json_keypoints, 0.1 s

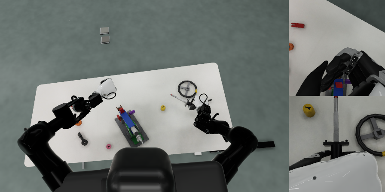R 470 -328 70, 33 48 -81, 82 -57 0, 21, tips -36 124 220, -31 162 204, -40 120 159, -60 125 150, -80 130 142. L 518 161 228, 27 11 -96, 52 -85 5, 43, tips 36 115 225, 30 174 207, 41 123 159, 61 128 151, 82 135 145. Camera 22 -29 1224, 41 -1 -91, -6 -100 -2
{"right": {"points": [430.4, -385.0, 167.5, 453.1, -316.0, 69.8, 486.4, -339.0, 69.7], "thumb": [-36.3, 123.7, 220.4], "index": [-30.9, 161.6, 204.3], "middle": [-39.6, 119.9, 158.6], "ring": [-60.0, 125.0, 150.0], "little": [-80.1, 129.9, 142.2]}, "left": {"points": [485.1, 148.6, 342.8, 534.2, 134.6, 229.8, 501.5, 188.2, 226.4], "thumb": [36.1, 115.1, 224.8], "index": [30.2, 174.1, 207.1], "middle": [41.0, 122.7, 159.2], "ring": [61.3, 127.8, 151.1], "little": [81.7, 134.6, 144.6]}}

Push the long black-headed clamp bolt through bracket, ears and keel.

{"right": {"points": [434.5, -379.7, 168.9, 463.9, -315.8, 71.2, 480.7, -326.6, 71.1], "middle": [-39.5, 119.9, 158.5], "little": [-80.1, 129.9, 142.0]}, "left": {"points": [485.4, 148.6, 343.0, 535.3, 133.2, 230.0, 500.8, 189.7, 226.5], "thumb": [36.1, 115.5, 224.7], "index": [30.4, 173.4, 207.2]}}
